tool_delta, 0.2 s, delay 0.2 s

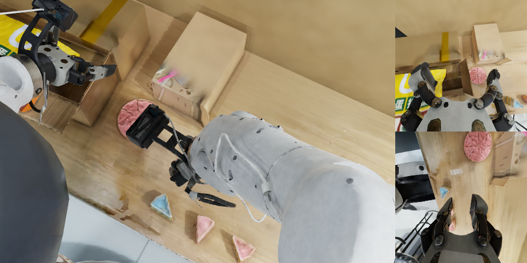R -30 818 267, -34 91 25, 58 -1 81, 41. L -207 750 467, 48 56 68, 82 0 -58, 120. Camera 965, 0 93 37, 100 0 0

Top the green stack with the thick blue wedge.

R504512498500500500499
